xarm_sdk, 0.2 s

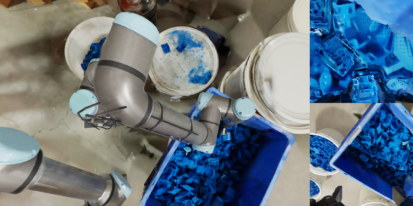R 374 -277 930, 49 1 -87, -3 100 0, 87. L 619 112 530, 6 -11 -99, 27 96 -9, 47. Camera 283 71 1434, 2 19 -98, 100 -8 0
right.set_servo_cartesian([374.1, -277.2, 929.9, -179.9, 29.3, -178.1])
right.set_gripper_position(847)
left.set_servo_cartesian([618.8, 112.1, 529.5, -174.9, 4.9, 164.4])
left.set_gripper_position(454)

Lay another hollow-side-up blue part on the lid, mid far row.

left.set_servo_cartesian([604.4, 120.6, 603.7, -176.9, 6.3, 166.8])
left.set_gripper_position(61)
